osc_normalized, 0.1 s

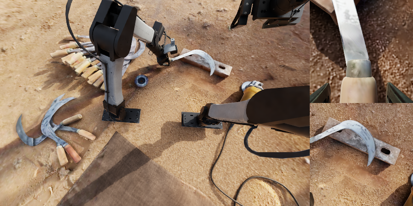R 277 -268 356, 46 -1 -89, 1 -100 1, 98. L 393 -25 34, 11 -55 -83, -98 -20 1, 60. Camera -82 6 601, 28 6 -96, 7 -100 -4

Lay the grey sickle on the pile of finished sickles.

[0.000, 0.000, 0.000, 0.000, 0.000, 0.000, -1.00, 0.000, 0.000, 0.000, 0.000, 0.000, 0.000, 0.65]
